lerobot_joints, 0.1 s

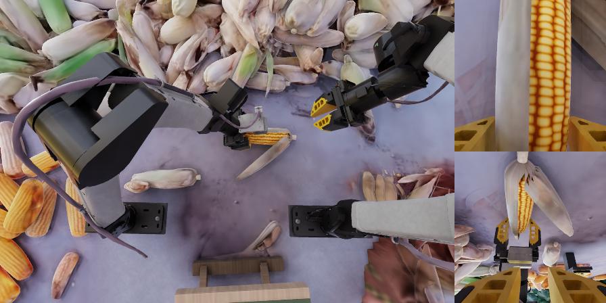R joints -8 94 65 -72 -30 72, 247 -218 200, -10 53 -84, -99 -13 4, 19. L joints -42 122 57 -1 27 38, 254 -59 41, -3 -57 -82, -100 -4 6, 47. Camera 54 -5 660, 23 2 -97, 2 -100 -1
{"right_j1.pos": -8.2, "right_j2.pos": 94.1, "right_j3.pos": 64.6, "right_j4.pos": -72.4, "right_j5.pos": -30.2, "right_j6.pos": 72.2, "right_grip.pos": 21, "left_j1.pos": -42.4, "left_j2.pos": 121.6, "left_j3.pos": 56.9, "left_j4.pos": -1.3, "left_j5.pos": 26.5, "left_j6.pos": 38.2, "left_grip.pos": 50}

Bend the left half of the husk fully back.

{"right_j1.pos": -0.3, "right_j2.pos": 92.5, "right_j3.pos": 66.9, "right_j4.pos": -71.4, "right_j5.pos": -33.3, "right_j6.pos": 78.8, "right_grip.pos": 10, "left_j1.pos": -41.0, "left_j2.pos": 111.5, "left_j3.pos": 56.2, "left_j4.pos": -5.7, "left_j5.pos": 27.5, "left_j6.pos": 38.1, "left_grip.pos": 3}
